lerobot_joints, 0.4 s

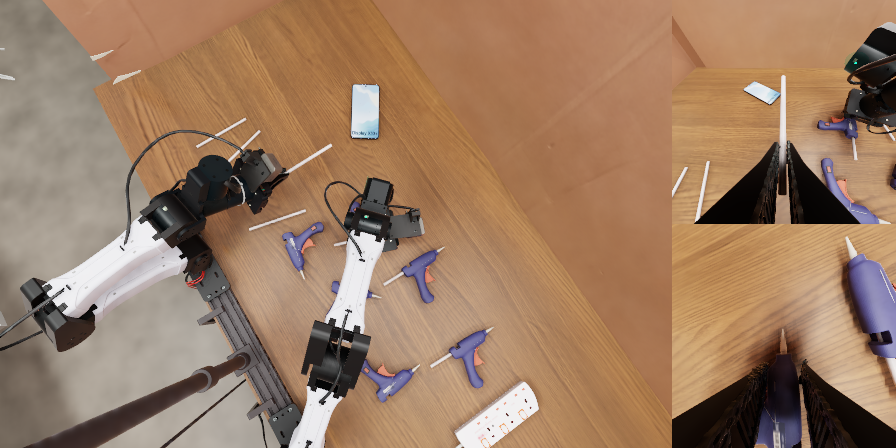R joints 43 143 122 -59 18 63, 428 70 31, 37 -9 -93, -35 -93 -5, 30. L joints 11 36 26 -20 9 5, 269 276 189, 87 1 -49, 2 -100 1, 6. Camera 218 -18 999, 11 17 -98, 85 -52 1
{"right_j1.pos": 42.8, "right_j2.pos": 142.9, "right_j3.pos": 121.7, "right_j4.pos": -59.1, "right_j5.pos": 17.9, "right_j6.pos": 63.3, "right_grip.pos": 33, "left_j1.pos": 10.9, "left_j2.pos": 35.5, "left_j3.pos": 26.3, "left_j4.pos": -19.8, "left_j5.pos": 9.4, "left_j6.pos": 4.6, "left_grip.pos": 6}

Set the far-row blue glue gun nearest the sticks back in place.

{"right_j1.pos": 42.9, "right_j2.pos": 141.2, "right_j3.pos": 122.7, "right_j4.pos": -59.3, "right_j5.pos": 18.3, "right_j6.pos": 63.2, "right_grip.pos": 0, "left_j1.pos": 10.9, "left_j2.pos": 35.5, "left_j3.pos": 26.3, "left_j4.pos": -19.9, "left_j5.pos": 9.4, "left_j6.pos": 4.6, "left_grip.pos": 0}
